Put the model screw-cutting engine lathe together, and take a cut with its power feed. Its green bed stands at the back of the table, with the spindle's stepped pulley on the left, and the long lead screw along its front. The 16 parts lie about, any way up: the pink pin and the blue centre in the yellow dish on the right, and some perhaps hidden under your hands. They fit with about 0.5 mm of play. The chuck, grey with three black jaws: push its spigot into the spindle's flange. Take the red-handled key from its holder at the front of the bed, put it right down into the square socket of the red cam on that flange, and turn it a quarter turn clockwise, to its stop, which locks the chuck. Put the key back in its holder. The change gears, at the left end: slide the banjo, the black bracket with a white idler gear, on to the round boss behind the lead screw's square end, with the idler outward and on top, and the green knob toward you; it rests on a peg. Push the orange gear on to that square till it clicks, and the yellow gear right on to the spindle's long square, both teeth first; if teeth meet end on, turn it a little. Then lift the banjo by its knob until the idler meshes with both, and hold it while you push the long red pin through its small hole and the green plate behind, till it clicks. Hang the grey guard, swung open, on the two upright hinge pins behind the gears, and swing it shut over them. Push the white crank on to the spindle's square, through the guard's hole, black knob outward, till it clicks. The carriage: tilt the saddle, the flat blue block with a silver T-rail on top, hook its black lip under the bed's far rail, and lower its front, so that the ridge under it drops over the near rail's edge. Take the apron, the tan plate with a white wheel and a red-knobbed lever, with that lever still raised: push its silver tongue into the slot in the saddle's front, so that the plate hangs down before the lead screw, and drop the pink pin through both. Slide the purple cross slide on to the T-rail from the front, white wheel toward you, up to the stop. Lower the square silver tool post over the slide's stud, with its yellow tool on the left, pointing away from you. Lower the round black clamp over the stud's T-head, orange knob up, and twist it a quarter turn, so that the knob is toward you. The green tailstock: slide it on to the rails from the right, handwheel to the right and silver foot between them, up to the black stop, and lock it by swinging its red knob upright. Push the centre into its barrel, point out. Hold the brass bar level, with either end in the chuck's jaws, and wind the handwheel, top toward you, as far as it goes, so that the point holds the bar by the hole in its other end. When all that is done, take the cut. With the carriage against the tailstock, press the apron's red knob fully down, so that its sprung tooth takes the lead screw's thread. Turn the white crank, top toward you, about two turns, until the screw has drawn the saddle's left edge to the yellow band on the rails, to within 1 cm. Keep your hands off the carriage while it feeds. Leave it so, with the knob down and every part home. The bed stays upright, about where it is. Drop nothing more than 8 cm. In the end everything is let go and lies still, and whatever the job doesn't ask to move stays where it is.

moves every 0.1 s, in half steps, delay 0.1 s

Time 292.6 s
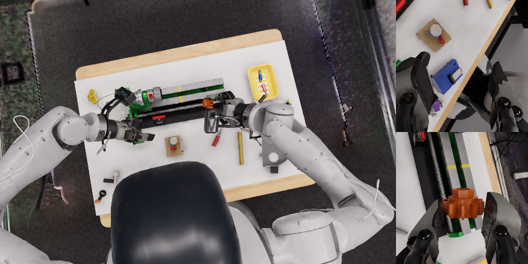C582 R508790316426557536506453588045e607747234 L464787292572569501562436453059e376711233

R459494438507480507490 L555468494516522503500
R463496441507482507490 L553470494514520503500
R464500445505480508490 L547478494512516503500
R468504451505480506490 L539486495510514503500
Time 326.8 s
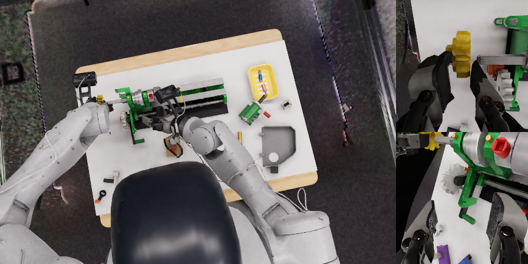C582 R461802309424555535565562545057e559770226 L421806319487591540598506518017e384730231

L505508488534500505490
L503510486532500505490e505546434
L505510486532500505490e511550433
L505512486534500505490
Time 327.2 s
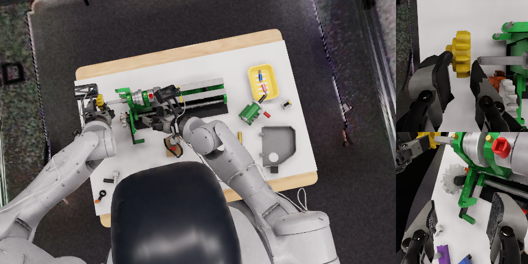C582 R461802309424555535565562545057e559770226 L421807318483576563598506519017e383737220

L505512488534500505490
L505514488532500505490
L503514488532500505490
L501512490518500501490e525532458
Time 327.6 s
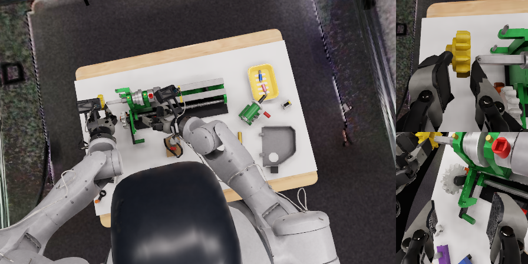C582 R461802309424555535565562545057e559770226 L422807318480556581598506520017e386744210

L499512490e516518477
L496502498
hold
hold
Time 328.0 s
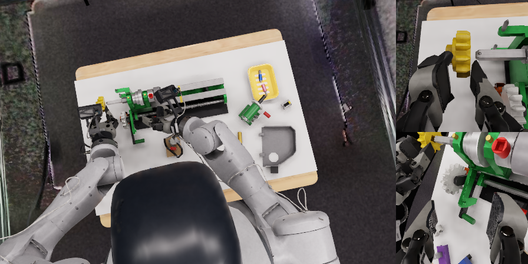C582 R461802309424555535565562545057e559770226 L422809317480552583598505520017e389748205

L502500500
L506500500498498498490
L508500501
L510498503
L510498501e517516489
L510498501e521518486
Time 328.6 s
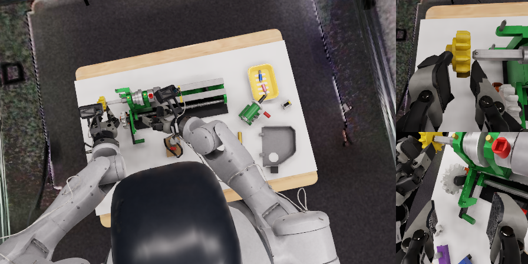C582 R461802309424555535565562545057e559770226 L423809317480553583598505521017e390749205

L510502499
L514500501
L514502501
L518502503e523516494
